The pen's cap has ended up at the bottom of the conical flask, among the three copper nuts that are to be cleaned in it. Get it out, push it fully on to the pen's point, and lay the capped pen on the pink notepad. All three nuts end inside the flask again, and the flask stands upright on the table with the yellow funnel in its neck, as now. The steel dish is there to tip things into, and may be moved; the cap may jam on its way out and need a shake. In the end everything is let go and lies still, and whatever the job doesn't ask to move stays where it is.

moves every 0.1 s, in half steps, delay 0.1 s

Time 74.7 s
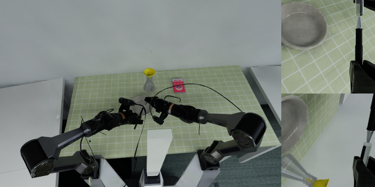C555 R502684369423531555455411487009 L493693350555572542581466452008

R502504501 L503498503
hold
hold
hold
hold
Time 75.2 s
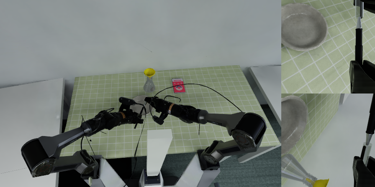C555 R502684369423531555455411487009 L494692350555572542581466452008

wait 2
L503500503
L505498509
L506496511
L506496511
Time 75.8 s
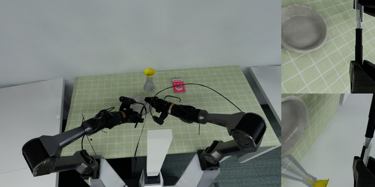C555 R502685369423531555455411487009 L494692351555572542581466452008

L506496511
L506496511
L506496511
L506496511
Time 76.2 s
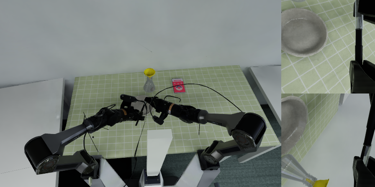C555 R502684369422531555456411487009 L495691354555572542581466452008

L506498511
L506498511
L506496511
L506498511
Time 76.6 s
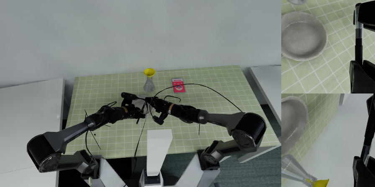C555 R502685369422531555456411487009 L496690356555572543581466452008

L506498511
L506498511
L506496511
R497500497 L507494514
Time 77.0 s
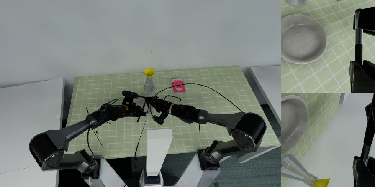C555 R502685370423531556456411488009 L497690358555572542581466452008

R497500497 L506492516
R496500494 L508492517
R494500493 L508490521
R494500493 L509488524
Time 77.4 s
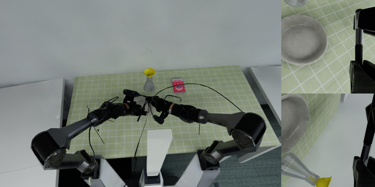C555 R503685371424531556456411490009 L498690359555574540581467451008

R494498493 L509486524
R493496492 L511484529504496495500
R493496492 L512482532506496496500
R492494490502494501500 L500500500500500500500
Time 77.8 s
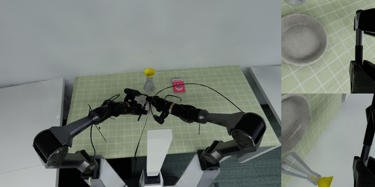C555 R503686371424532557455411491009 L498690360554575538581467451008

R488494488502492501500 L500500500
R488494488504492502500
R490492489504494502500 L500498504
R491490491504496502500 L502496505
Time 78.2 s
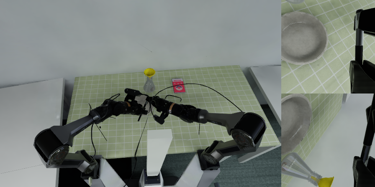C555 R503686371424533556455411491009 L498691359553576537581467451008

R491490491504496502500 L502496505
R491492491 L497492503509496495523
R491492491 L493486501513492491523
R496492498 L492488503512492492513
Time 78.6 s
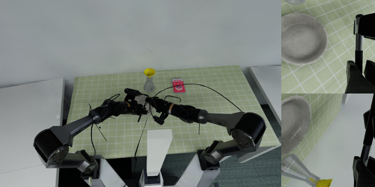C555 R501686368422532554455412487009 L498689361555573541581467451028

R507494510 L494500495504496495500
R508494510 L477486478
R508496510 L462466463
R524508529489514499500 L427456473503494508500
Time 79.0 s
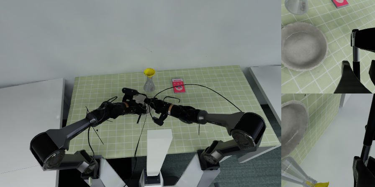C555 R501685368422532554455412487009 L497684359557569545580466451029

R539522544478524496500 L399458489507488514500
R564542567462542496500 L374480530513478524500
R582554580452554495500 L362502560519472531500
R597562585442564497500 L361514568521472536500
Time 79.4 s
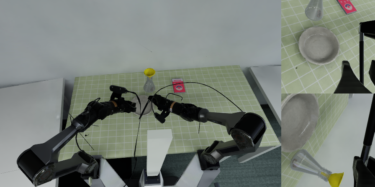C555 R510690377433542562453412509009 L479678364545569556588477458029

R609564583438572500500 L361518562520472538500
R611562573438576505500 L383516543516478532500
R612560563439578507500 L402514530512482526500
R608556552440578510500 L441512513506490516500
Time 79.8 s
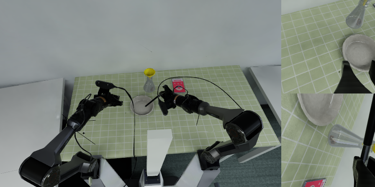C555 R528700390459563567468422554009 L459679373524569568595497469029

R605550544444580512500 L469510501500496509500
R602546536446582512500 L486508496
R598542532450582512500 L492508494
R591538527452584513500 L494510493
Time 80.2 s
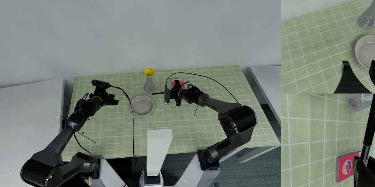C555 R545707397483579558504441581009 L456679374521568570595501470029

R585534522454584514500 L494510493
R575532519456586515500 L494508493
R567530518458588516500 L496508494
R556528517462590515500 L498506495
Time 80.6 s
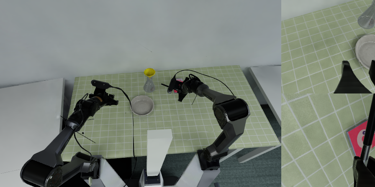C555 R556711401499589545542460582009 L455679374521569570595501470029

R549526518462590515500 L499506497
R535526519465588515500
R524528520467586514500
R512524517473572510500
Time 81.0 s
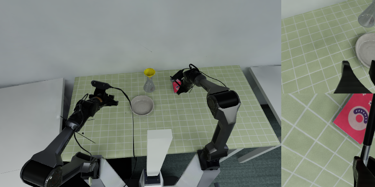C555 R564716407509597523583480552009 L455680373521569569595501470029

R505522513479558508500
R503512503485534504500
R502506496490518502500
R501502494494508499500
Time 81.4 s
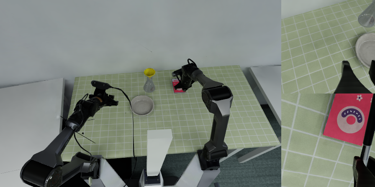C555 R564719409511599514594485532009 L455680373521569569595501470029

R501500494496504500500
R501500494
R501498494
R500498496
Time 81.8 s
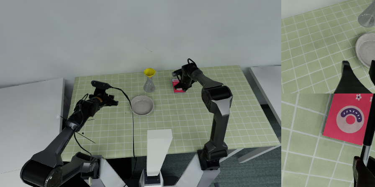C555 R564719409511599513594486531009 L455680373521569569595501470029

hold
hold
hold
hold
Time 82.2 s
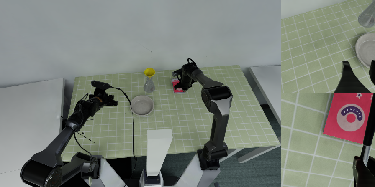C555 R564719409511599512594486531009 L455680373521569569595501470029

hold
R498520499491504496500
R497542501481506493500
R496550498479506493500
R495548496482504492500
R495536496487500494500
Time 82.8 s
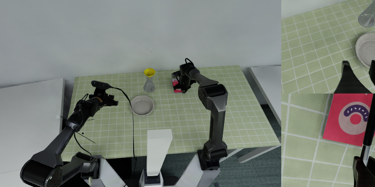C555 R564725409513599502595487528009 L455680373521569569595501470029

R496526498491498496500
R498514499495498496500
R498504499
R498500499499498497519
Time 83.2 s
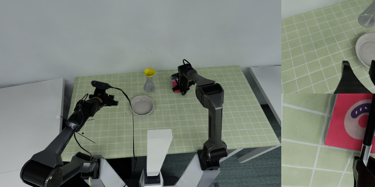C555 R564730409515599497595487528009 L455680373521569569595501470029

R498500499499496497519
R498500499499496497511
hold
hold
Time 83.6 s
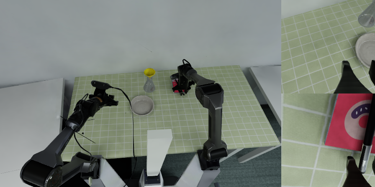C555 R564730409515599497595486528027 L455680373521569569595501470029

hold
hold
hold
R501476498510500502500
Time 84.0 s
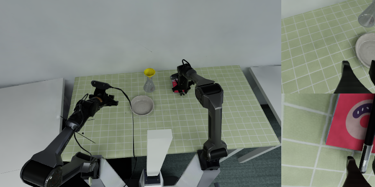C555 R564730409516599497595486529027 L455680373521569569595501470029

R500450496517500506500
R494426489537504519500
R488414488556506530500
R487416481566510537500
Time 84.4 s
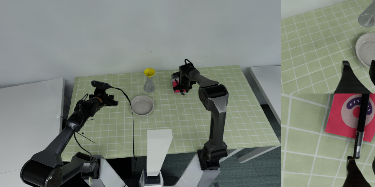C555 R564720406510599511595487528027 L455680373521569569595501470029

R491420476570514539500
R497434477560514532500
R503444479551514528500
R504464491534510518500
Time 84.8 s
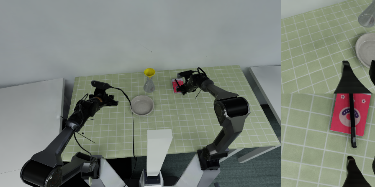C555 R563709400495590542598497519027 L455680373521569569595501470029

R503480499519508511500
R502490505510504507500
R503494503506504505500
R503494503505502503500
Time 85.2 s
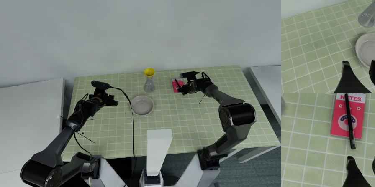C555 R563707400492587548599499517027 L455680373521569569595501470029

R503494503
R503494503
hold
hold
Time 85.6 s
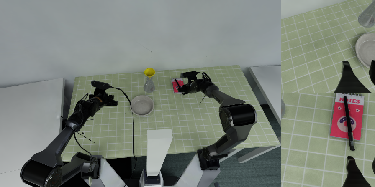C555 R563707400492586550599500516027 L455680373521569569595501470029

hold
hold
hold
hold
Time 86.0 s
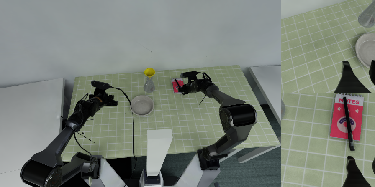C555 R563707400492586550599500516027 L455680373521569569595501470029

hold
hold
hold
hold
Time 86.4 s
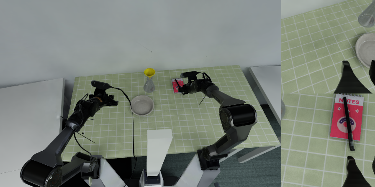C555 R563707400492586550599500516027 L455680373521569569595501470029

hold
hold
hold
hold
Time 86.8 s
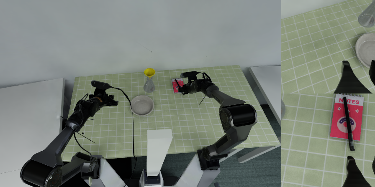C555 R563707400492586550599500516027 L455680373521569569595501470029

done
